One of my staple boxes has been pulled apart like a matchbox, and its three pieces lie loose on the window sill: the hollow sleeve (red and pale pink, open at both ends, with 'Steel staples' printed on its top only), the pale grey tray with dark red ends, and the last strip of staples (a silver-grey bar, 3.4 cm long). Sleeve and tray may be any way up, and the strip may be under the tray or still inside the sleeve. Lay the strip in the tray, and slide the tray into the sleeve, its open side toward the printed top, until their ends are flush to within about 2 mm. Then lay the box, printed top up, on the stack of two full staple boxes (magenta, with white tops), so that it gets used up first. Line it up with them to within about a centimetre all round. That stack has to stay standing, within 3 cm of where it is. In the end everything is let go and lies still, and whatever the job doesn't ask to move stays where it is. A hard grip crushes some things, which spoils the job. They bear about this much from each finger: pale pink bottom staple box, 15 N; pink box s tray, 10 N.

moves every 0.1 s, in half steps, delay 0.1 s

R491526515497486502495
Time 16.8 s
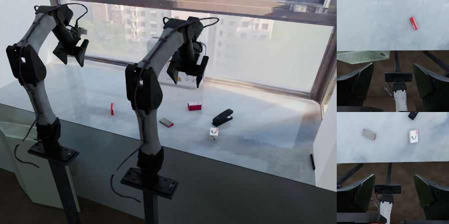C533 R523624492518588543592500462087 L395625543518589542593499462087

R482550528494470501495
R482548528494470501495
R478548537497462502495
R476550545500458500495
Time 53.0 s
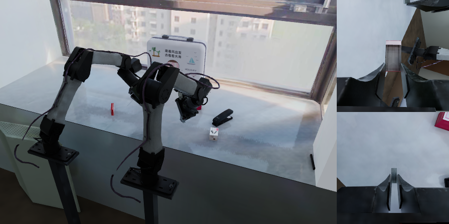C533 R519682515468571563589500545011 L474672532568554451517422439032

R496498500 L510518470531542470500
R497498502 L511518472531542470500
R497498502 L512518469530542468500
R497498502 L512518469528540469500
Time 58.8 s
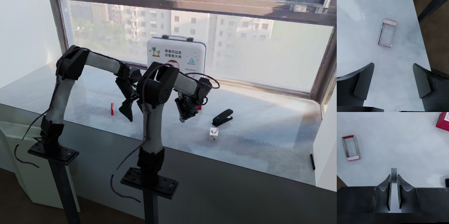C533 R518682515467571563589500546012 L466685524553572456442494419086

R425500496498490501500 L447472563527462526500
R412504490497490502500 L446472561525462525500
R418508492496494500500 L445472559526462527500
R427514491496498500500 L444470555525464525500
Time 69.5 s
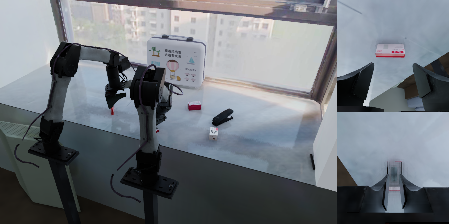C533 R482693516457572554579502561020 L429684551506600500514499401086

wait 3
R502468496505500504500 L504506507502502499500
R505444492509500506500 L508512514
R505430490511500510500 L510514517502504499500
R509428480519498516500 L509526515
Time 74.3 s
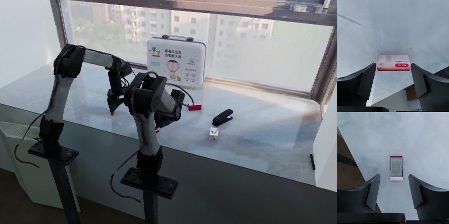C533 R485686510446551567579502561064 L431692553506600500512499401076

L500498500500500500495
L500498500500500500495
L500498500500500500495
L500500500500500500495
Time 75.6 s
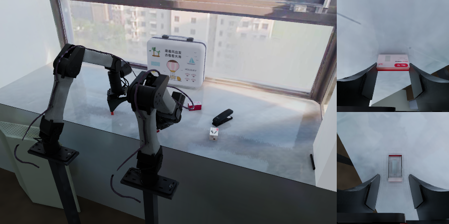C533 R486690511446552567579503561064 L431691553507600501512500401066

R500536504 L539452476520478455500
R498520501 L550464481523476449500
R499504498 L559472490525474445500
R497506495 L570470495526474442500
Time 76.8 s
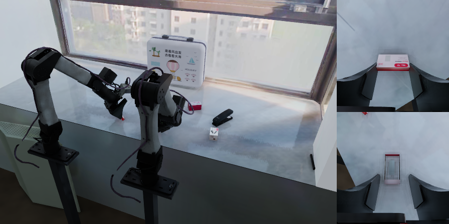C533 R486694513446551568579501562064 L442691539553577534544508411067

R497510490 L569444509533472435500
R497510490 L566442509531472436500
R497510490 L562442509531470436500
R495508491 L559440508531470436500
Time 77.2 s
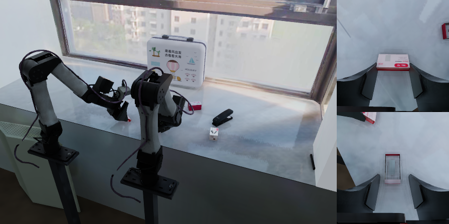C533 R486694512446551567579502562064 L450692535565558549556507417067

R497504495 L554450516530472442500
R498504497 L543456521525476449500
R498504497 L534462521521480457500
R498504497 L524458520517486466500
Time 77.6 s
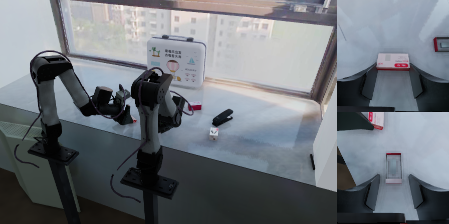C533 R486695512446551567579502562064 L454693534569543558563504422067

R498504497 L518462517512490474500
R498504497 L514468515510492478500
R498504497 L516474514509494480500
R498504497 L514478512507494481500
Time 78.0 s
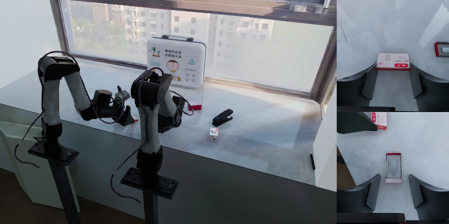C533 R486695512446551567579501562064 L456694535569537562565503424067

R498504497 L511484510507494484500
R498502497 L510486508506494487500
R500502496 L506484506504496488500
R501502497 L505484504504496491500
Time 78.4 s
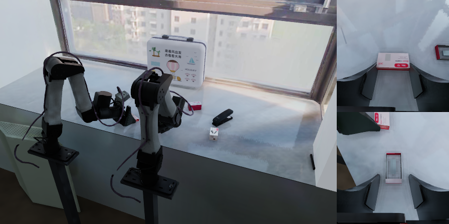C533 R486695512446551568579501562064 L457694536570534563566502425067

R501504497 L505484504502496492500
R500502496 L505484504502496492500
R500502496 L505484504502496492500
R498502497 L505484504502496492500
R498502497 L505484504502496492500
R500502496 L505484504502496492500
R501502497 L505484504502496492500
R501502497 L507484503503498493500
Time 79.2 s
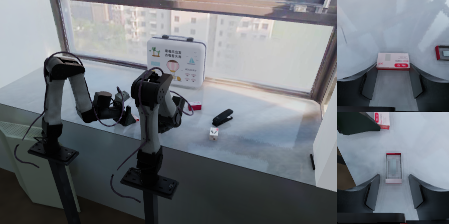C533 R486695512446551568579501562064 L456694536570533563567501426066

R498504497 L507484503503498493500
R500502496 L507484503503500493500
R500502496 L507484503503500493500
R500502496 L507484503503500493500
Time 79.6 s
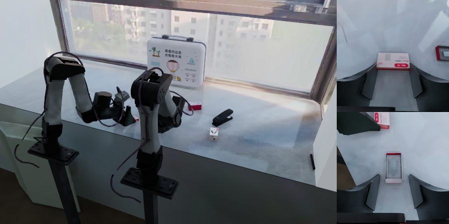C533 R486695512446551568579501562064 L456694536569533564567501426066

R498504497 L507484503503500493500
R498502497 L507484503503500493500
R500502496 L507484503503500493500
R501502497 L507484503503500493500
R501502497 L507484503503500493500
R501502497 L505486501504500495500
R501502497 L505490501
R500502496 L503492501
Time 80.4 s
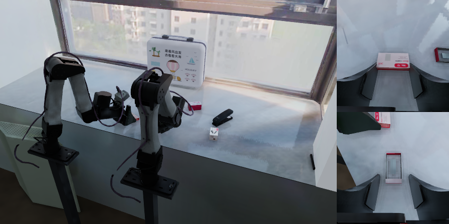C533 R486695512446551568579501562064 L457693536570532564568500426066

R498502497 L501494502
R498502497 L501494502
R500502496 L501496502
R501502497 L501496502502500499520
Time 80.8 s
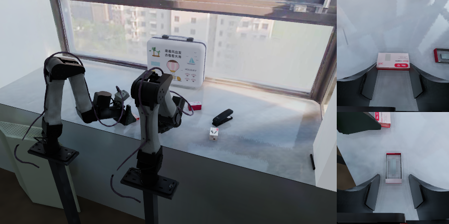C533 R486695512446551568579501562064 L457693536570531564568500426066

R501502497 L501496502502500499520
R500502496 L501496502502500499513
R501502497 L501496502
R500504496
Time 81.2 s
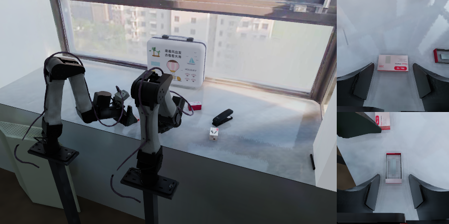C533 R486695512446551568579501562064 L457693536570531564568500426086

R498504497
R498502497 L499468503498498501500
R497500495 L499438503497494502500
R497500495 L499428503497494502500
R500500496 L498450508489482509500
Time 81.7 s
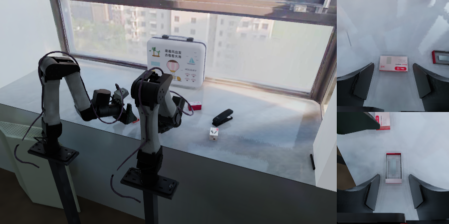C533 R486695512446551568579501562064 L457687536570529565568500427086

R500500496 L492494510476472522500
R500500496 L485524509467462530500
R500500496 L477524512467458530500
R500500496 L471520513466454528500
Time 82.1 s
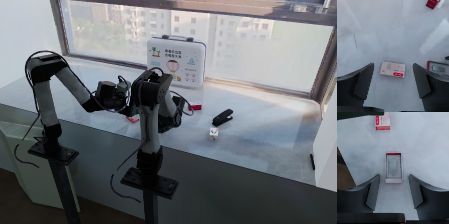C533 R486695512446551568579501562064 L459682538560537570576498435086

R500500496 L465516512466452528500
R500500496 L464514510466452525500
R500498496 L462520507463452525500
L460530503460454527500
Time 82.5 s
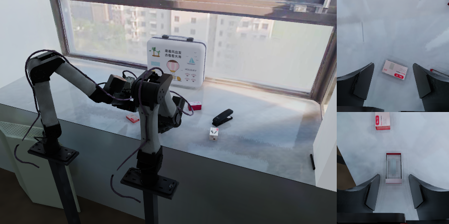C533 R486695512446551568579501562064 L458681541542551575588497453086

L456534501457454526500
L455530499458454523500
L452526499458452523500
L449526501459452521500
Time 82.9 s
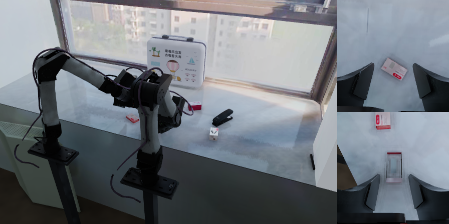C533 R486695512447551567579502561064 L458683543524566571596495472086

L445524498458450519500
L445522494457452517500
L448518492456452515500
L451518488453454512500
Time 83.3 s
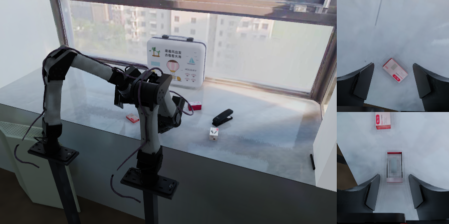C533 R486695511447551567579502561064 L455685546507577563600495496086

L453518484452456510500
L453518480450456507500
L456516478449456505500
L458514474448456503500
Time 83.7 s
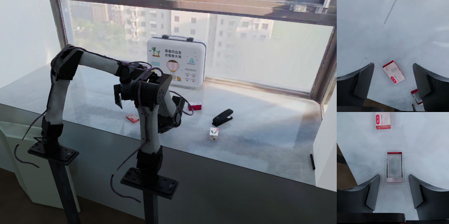C533 R486695511447551567579502561064 L454686550496586550598494518086

L460512473449458501500
L461512470450458498500
L460510468449458496500
L464508468449458494500
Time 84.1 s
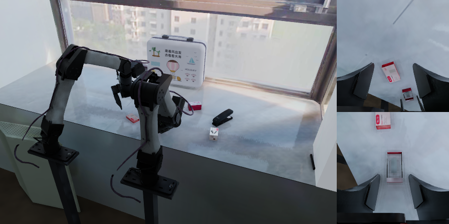C533 R486695511447551567579502561064 L451687552493594534592493539086

L467506469450458491500
L470504467452458490500
L473504467451458488500
L477514467454464490500
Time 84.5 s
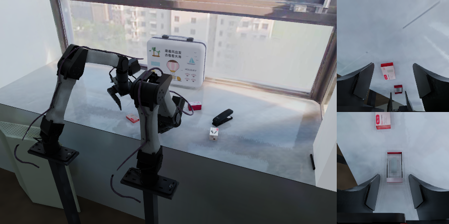C533 R486695511447551567579502561064 L449688553496598518581492558086

L479520466460470492500
L482520462466480498500
L483520461472488501500
L483522461474492504500
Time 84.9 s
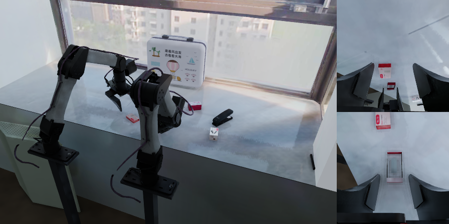C533 R486695511447551567579502561064 L449691554501600509572493569086

L480528463477494505500
L479530466480496505500
L480530468480496505500
L482526471483498506500
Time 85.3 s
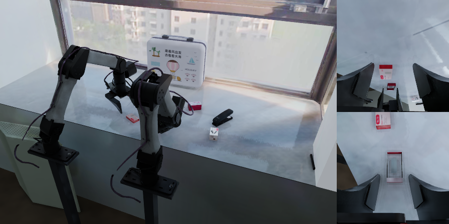C533 R486695511447551567579502561064 L448693553501600506571495570086

L483520473483498506500
L481516472483498506500
L481512472483498506500
L480512470483498506500
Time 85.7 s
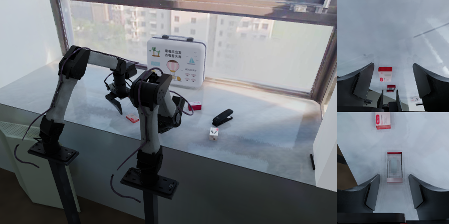C533 R486695511447551567579502561064 L449695553501600506571494570086

L480512470483498506500
L479512469481498507500
L480510470481498507500
L480510470483498506500
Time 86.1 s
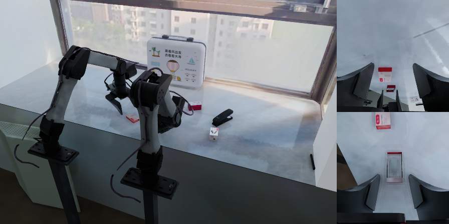C533 R486695511447551567579502561064 L449695553502600507571494570086

L480508470483498506500
L480508470483498506500
L480508470483498506500
L480508470483498506500
L480508470483498506500
L480508470483498506500
L480508470483498506500
L480508470483498506500
L480506470484498508500
L482506474485498507500
L486502478488500507500
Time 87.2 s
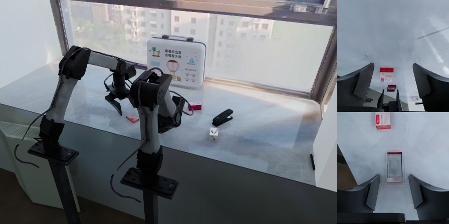C533 R486695511447551567579502561064 L448696552502600503570496571086

L488502480490500506500
L487502482490500506500
L488498484491500505500
L488498484491500505500
